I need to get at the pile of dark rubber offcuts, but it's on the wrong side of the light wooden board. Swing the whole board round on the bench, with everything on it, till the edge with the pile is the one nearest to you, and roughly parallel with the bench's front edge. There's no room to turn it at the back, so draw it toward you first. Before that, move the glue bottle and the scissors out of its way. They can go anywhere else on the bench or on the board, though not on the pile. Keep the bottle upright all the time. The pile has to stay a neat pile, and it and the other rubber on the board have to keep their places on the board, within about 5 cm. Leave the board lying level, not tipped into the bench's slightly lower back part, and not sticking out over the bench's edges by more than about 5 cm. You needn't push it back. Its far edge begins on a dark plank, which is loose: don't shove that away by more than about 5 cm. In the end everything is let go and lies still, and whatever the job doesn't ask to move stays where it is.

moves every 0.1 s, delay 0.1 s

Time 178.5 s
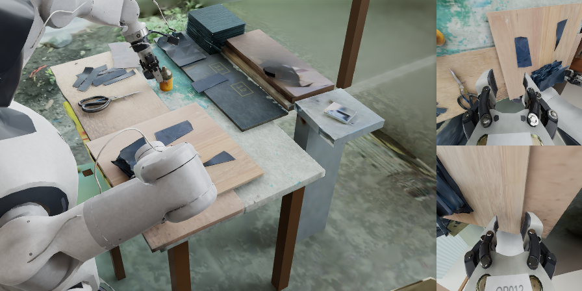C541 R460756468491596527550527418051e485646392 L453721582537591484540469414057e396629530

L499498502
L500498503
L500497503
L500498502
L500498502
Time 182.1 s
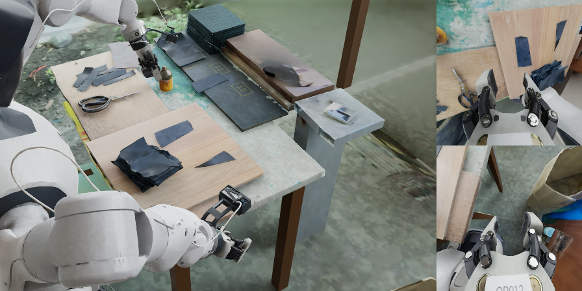C541 R514730424550570551571500430051e463624345 L452720583537592485540469414057e396628530

done
